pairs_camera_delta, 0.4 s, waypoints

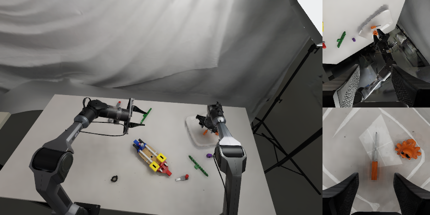R 277 125 1017, 9 51 86, 80 48 -37, 54. L -89 53 812, 87 21 46, 16 -98 13, 50. Camera 919, 3 -64 -77

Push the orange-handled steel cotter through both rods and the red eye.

R: position x=-3 y=+6 z=+12 rotation rx=+0.4 ry=+1.2 rz=+1.0 grip=-17 | L: position x=+0 y=+0 z=+0 grip=+1
